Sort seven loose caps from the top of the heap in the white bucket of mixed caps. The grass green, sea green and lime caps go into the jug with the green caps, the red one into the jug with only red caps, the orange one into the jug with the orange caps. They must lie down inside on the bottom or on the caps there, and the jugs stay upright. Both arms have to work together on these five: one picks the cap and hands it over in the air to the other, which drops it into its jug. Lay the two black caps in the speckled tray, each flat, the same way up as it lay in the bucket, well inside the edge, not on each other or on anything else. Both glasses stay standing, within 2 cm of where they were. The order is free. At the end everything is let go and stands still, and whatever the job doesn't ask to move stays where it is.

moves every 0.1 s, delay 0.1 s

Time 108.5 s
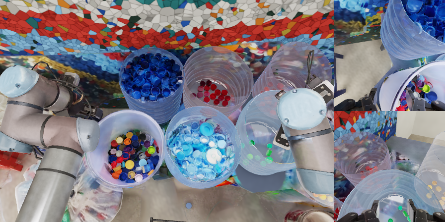C567 R598652313548582530553500415049 L436679318528596511592477469052

L559470438505537494500
L547476448505530495500
L533484461503522496500
L521490475502514498500
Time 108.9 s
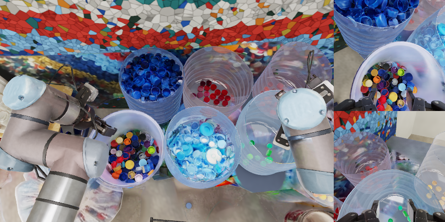C567 R598652313548582530553500415049 L452671304535594505576475440052

L512495485501508499500
L506499492500504499500
L503500496
L501501497
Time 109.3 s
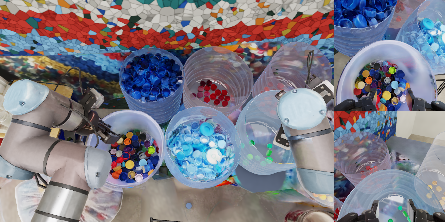C567 R598652313548582530553500415049 L456669300537593504570475433052

L501502498
L500502499
hold
hold
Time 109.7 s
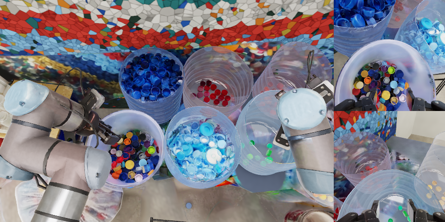C567 R598652313548582530553500415049 L456669299537593503570474433052

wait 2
L501504501501502500500
L506514504503507501500
L513530508506515501500
L521548511510523501500
L529565512513532501500
L534579511516539501500
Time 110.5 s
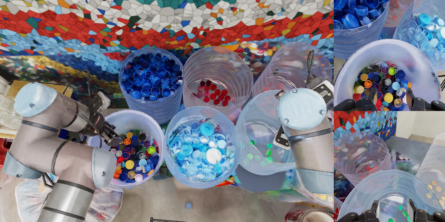C567 R598652313548582530553500415049 L459675301537593503562478425052

L538589508518545501500
L540594503519548501500
L539595498519549501500
L536590494519547501500
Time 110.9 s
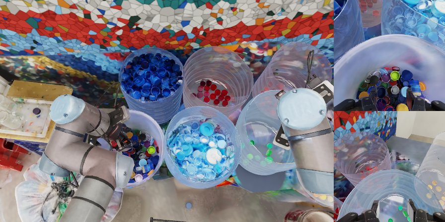C567 R598652313548582530553500415049 L467695303537593503532490406052

L532581490517543501500
L526568489515536501500
L519551490511527501500
L512533493507518500500
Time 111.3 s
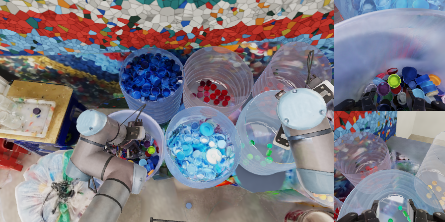C567 R598652313548582530553500415049 L475715301537593503496505400052

L507519496504510500500
L504510498502505500500
L502504499
L502502500
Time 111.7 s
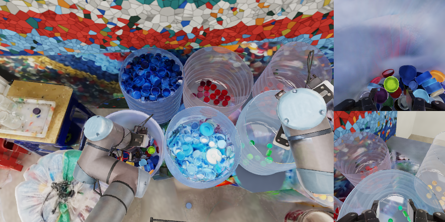C567 R598652313548582530553500415049 L477721300537593503485509402052

hold
hold
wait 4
R494500500 L503502500500501500488
R488501499 L506504500500502500488
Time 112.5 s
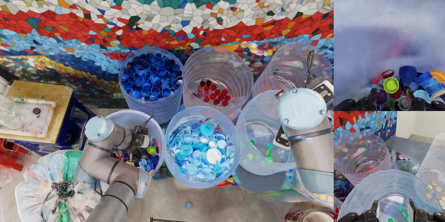C567 R598652313548582530553500415049 L478722300537593503484509402052

R489501499 L506504500500502500488
R485500499 L508505500501503500490
R483501499499500501500 L509506500501503500500
R479501499498500502500 L511507500501504500500
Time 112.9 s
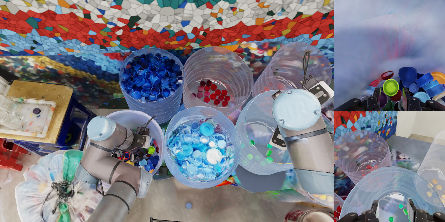C567 R596653313548582530553500415049 L479723300537593502483509402040

R477501499497500503500 L512508500500504500500
R481501499497500502500 L510507500500503500500
R481501499496500503500 L507508500
R480501498495499504500 L505510500
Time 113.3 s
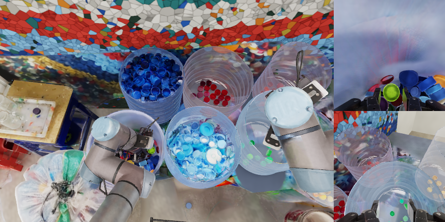C567 R591653312547584528553499415049 L481725300537593502480510403040

R478501498494499506500 L503512500
R476501498493499507500 L502514500
R481501498495499505500 L501512499
R481501499494499506500 L501511499
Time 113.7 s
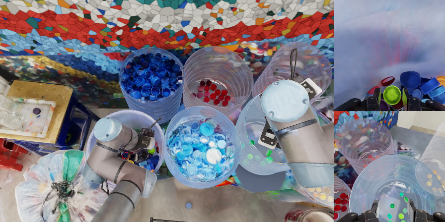C567 R586653312543587524553497415049 L482728300537593502479510403040

R480501499494499506500 L501509499
R478501498493499507500 L500509499
R476501498492499508500 L500509500
R481501498494499506500 L500507500
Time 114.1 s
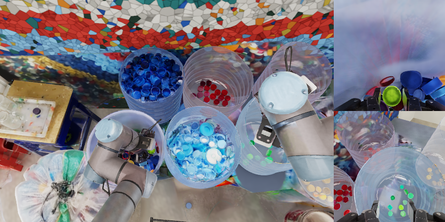C567 R581654311539590520554495416049 L483730300537593502479510403040

R480501499493499507500 L500505500
R480501499492499507500 L500503499
R478501498491499509500 L500502499500500500460
R476501498491499510500 L500501499500500500460
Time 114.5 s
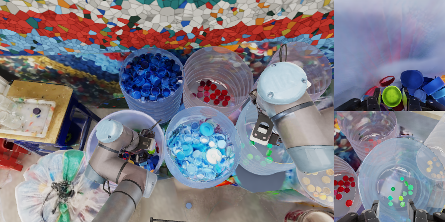C567 R576654311533593515555493417049 L483731300537593502479510403040

R482501499493499508500 L500501499500500500460
R481501499492499508500
R480501499492499508500 L500500500500500500468
R484500499493499506500 L500500500500500500468
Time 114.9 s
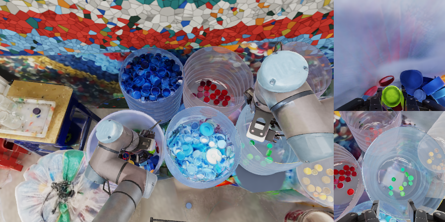C567 R571654310526596508556491418049 L483732300537593502479510403032

R483500499493499508500 L500499500500500500468
R481501499492499509500
R485501499493499507500
R483501499492499508500 L500493500
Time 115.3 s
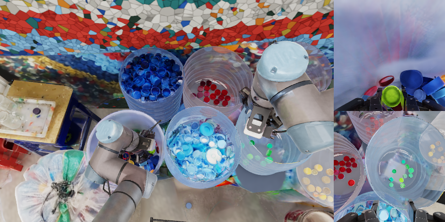C567 R567655310520598502558490419049 L483732300537593502479510403032

R481501499491499509500 L500487500
R479501499490499510500 L500481501
R477501498490498511500 L500476502
R476500498489498512500 L499475501
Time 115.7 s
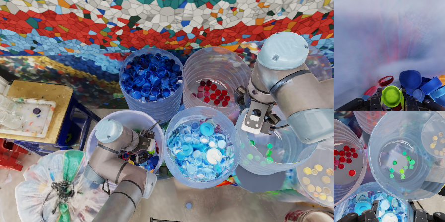C567 R562655309513599495559488420049 L482730300537593501479509403032

R475500498489498513500 L498474501
R475500498488498513500 L496474500
R475501499489499513500 L495475500
R475501499489499513500 L495474500
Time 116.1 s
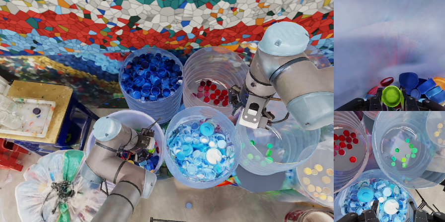C567 R556655308504599485562486423049 L482724299537593501479509403032

R475501499489499513500 L495474500
R475501499489498514500 L495474500
R477500499489498513500 L495475500
R477500498489498513500 L495475499
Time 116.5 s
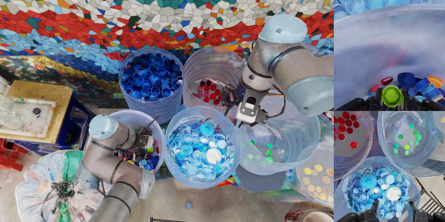C567 R550655308493597476564486425049 L481719299537593501479509403032

R477500498489498513500 L496475499
R476500498489499513500 L496474499
R477500499490499513500 L497476499
R477500499490499513500 L497475499
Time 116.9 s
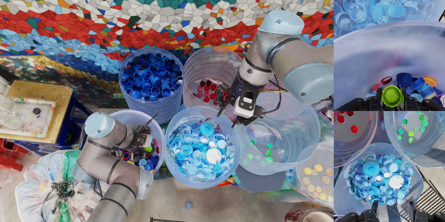C567 R545656307484593467567486427049 L480713298537593501479509403032

R476500499489499513500 L498475499
R476501499489498514500 L498474498
R476501499489498513500 L498474498
R476501498490499514500 L499474498
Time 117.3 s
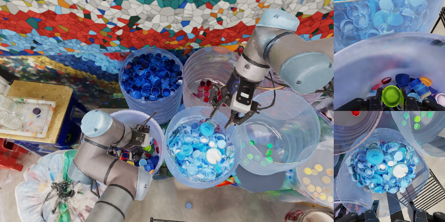C567 R539656306474587458569486429049 L479708298537593501479509403032

R476500498490499514500 L499474498
R475500498490499514500 L500474498
R475500499490499514500 L500473498
R481500499492499510500 L500479499
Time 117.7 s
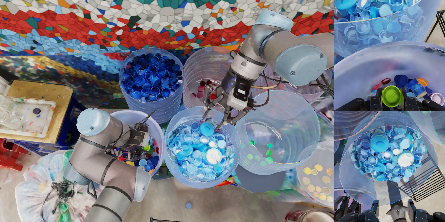C567 R533656305465579450571488431049 L479702297537593501479509403032

R481500499492499510500 L501479498502500500490
R480500499492499510500 L501478498503500499490
R478500499492499511500 L502476498504501498490
R477500499491499512500 L502475498504501497490
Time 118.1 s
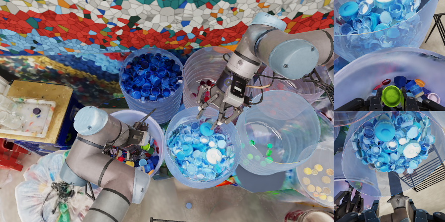C567 R528656305459572444573489433049 L479697296537593502479510403032

R481500499493500510500 L502479499504501497490
R480501498493500510500 L502478498506503495490
R479501498493500510500 L502478499509505493490
R477501498492499511500 L502477498511507491490
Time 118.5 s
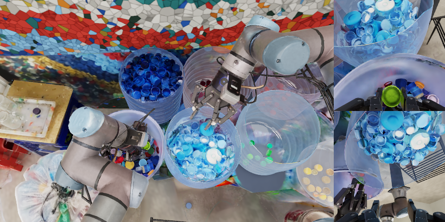C567 R523656304453564440574491433049 L480692296539592505478514404032

R480501498493499509500 L501480498510507492490
R479500498493499510500 L502479498513509491490
R479500498493499510500 L502478498515510490490
R480500498494500509500 L502479498515510491490
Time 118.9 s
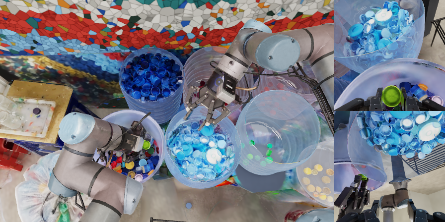C567 R518656304449556435575493434049 L481687295546588510474525407032

R479501498493500509500 L503478498517511490490
R478501498493500509500 L503477498518512489490
R480501498494500508500 L502479498517511490490
R479501498494500508500 L503478498518511490490
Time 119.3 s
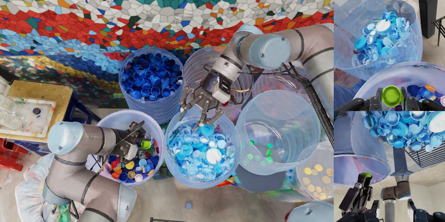C567 R513656303445549432576495435049 L481682295554582517468539414032

R478501498494500508500 L503477498520512489490
R481501498495500507500 L502480499518510491490
R480501497495500507500 L503479499519510491490
R480501497496500507500 L503478498520510491490
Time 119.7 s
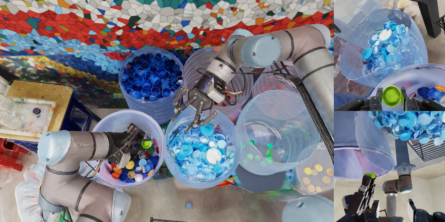C567 R508656303442541430576497435049 L482677294563574524464555424032

R482501497496500506500 L502480498518509492490
R481501497497499506500 L503479498519509491490
R480501497497499505500 L503479498519508492490
R480501497497499505500 L503479499519508492490
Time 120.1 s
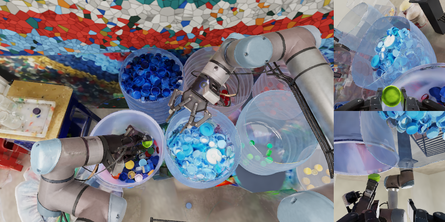C567 R504657302440536429576498435049 L483673294569566530463568437032

R481502497498500504500 L502479499518506492490
R482502497498500503500 L502480499516505493490
R483502498 L502482499514504494490
R484502498 L502484499512504495490
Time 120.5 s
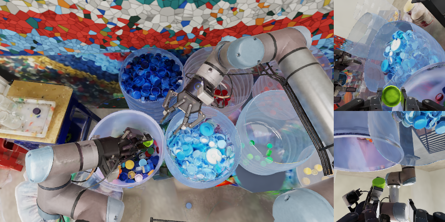C567 R500657301439532428576500435049 L484668294575556535464579450032

R485501498 L502486499511503495490
R487501498 L502488499509503496490
R488501498 L501489499507502496490
R489501498 L501490500506501496490
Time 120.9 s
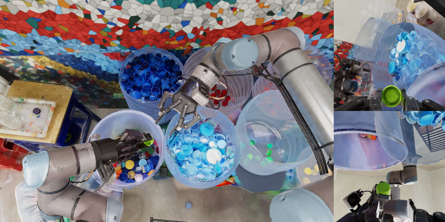C567 R496657300439531428576500435049 L485664293578550538466584459032

R490501498 L501491500505501497490
R491501499 L501492500504501497490
R492501499 L501492500503500498490
R493501499 L500493500503500498490
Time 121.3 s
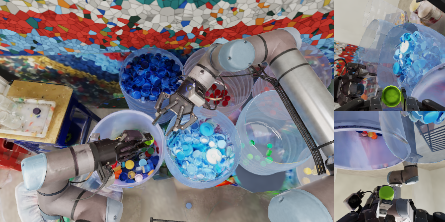C567 R494657300439531428576500435049 L485662293580546539468587463032

R494501499 L500494500
R494501499 L500495500
R495501499 L500496500
R495501499 L500497500
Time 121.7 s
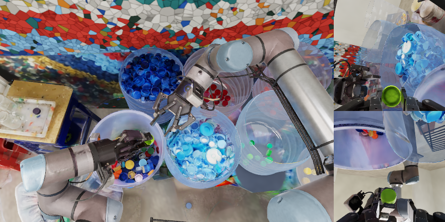C567 R492658299439531428576500435049 L485660293580545540469588464032

R495501499 L500497500501500499490
R495501499 L500497500
R495501499 L500497500
R495501499 L500498500
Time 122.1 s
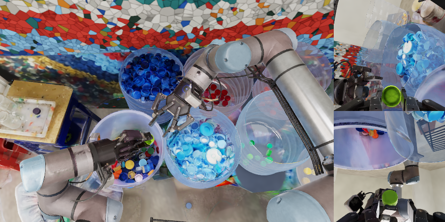C567 R491658299439531428576500435049 L486660293581544540469588465032

R495501500 L499499500
R495501500 L500499500
R496501500 L500499500500500499490
R496501499
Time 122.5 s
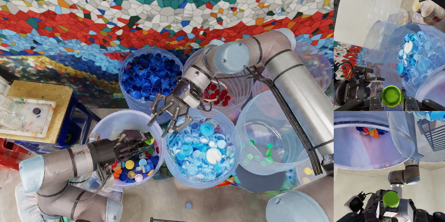C567 R490658299439531428576500435049 L485659293581543540470589465032

R496501499 L500498500
R497501499
R498501500
hold
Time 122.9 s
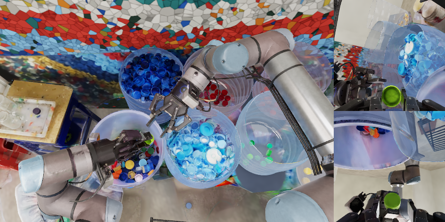C567 R490658299439531428576500435049 L485659293581543540470589465032

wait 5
R496502496
R493504493
R490506490
R489507487
R488507485
